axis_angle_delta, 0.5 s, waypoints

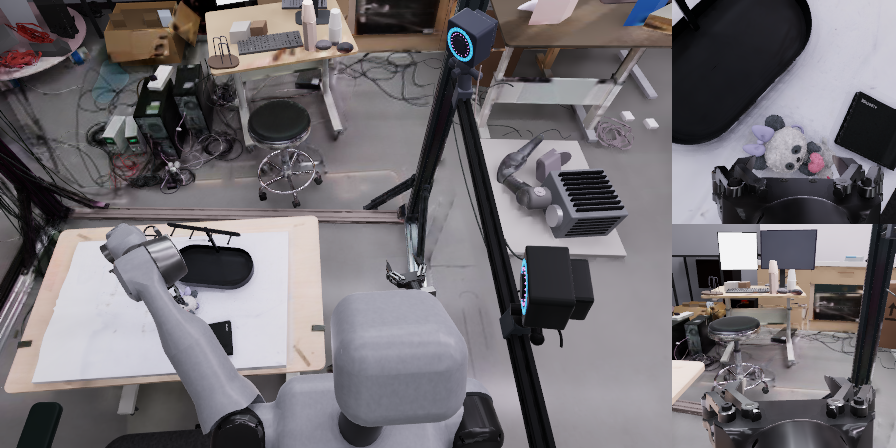R 535 -208 136, 95 15 -27, 16 -99 2, 88. L 464 509 105, -7 -17 -98, -82 -54 15, 87. Camera -107 46 1307, 56 -4 -83, -7 -100 0

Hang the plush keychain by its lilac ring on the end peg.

left position: -0.1 -2.0 0.2; rotation: 0.27 -0.20 -0.94 32.6; gripper: 8.8
